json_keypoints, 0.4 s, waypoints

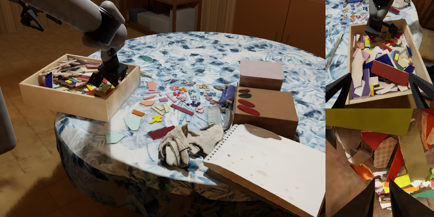R 478 100 40, 25 4 -97, -16 99 0, 21. L 354 324 251, 26 -75 -61, -95 -32 -1, 89. Camera -146 -783 605, 59 61 -53, 72 -70 1
{"right": {"points": [447.9, 95.4, 156.3, 481.1, 79.6, 40.2, 474.6, 120.5, 40.2]}, "left": {"points": [322.4, 413.8, 324.1, 301.9, 306.3, 250.5, 405.5, 341.9, 251.2]}}

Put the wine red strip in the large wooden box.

{"right": {"points": [453.9, 84.8, 233.3, 481.1, 63.4, 116.4, 484.8, 105.8, 117.3]}, "left": {"points": [322.5, 413.9, 324.0, 302.0, 306.4, 250.4, 405.4, 341.7, 251.1]}}
